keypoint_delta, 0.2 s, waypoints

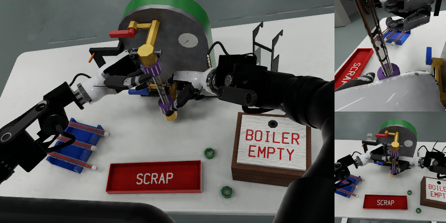R -144 635 458, -88 40 -24, -18 18 97, 52, tips -42 116 190, -42 184 204, -49 122 151, -69 128 142, -89 134 133. L -143 491 459, 88 -41 -23, 28 6 96, 51, tips 37 87 198, 40 170 210, 44 111 154, 66 116 149, 87 119 142. Camera 714, -18 81 56, 98 22 0

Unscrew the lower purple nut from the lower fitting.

R502501499500499494499501506t500501500i500499500 L501501498502500508497499493t500501500i500499500
